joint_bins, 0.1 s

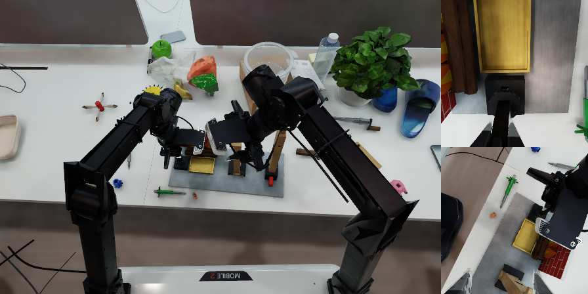R joints 34 107 118 -79 -29 -72, 300 -10 271, -1 60 -80, 94 29 20, 45. L joints -19 120 104 -70 7 78, 389 142 87, -1 -13 -99, -99 12 0, 12. Camera -20 -14 863, 48 3 -88, -2 -100 -4

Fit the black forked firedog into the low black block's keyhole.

128 128 128 128 128 128 133 128 128 126 130 128 128 0
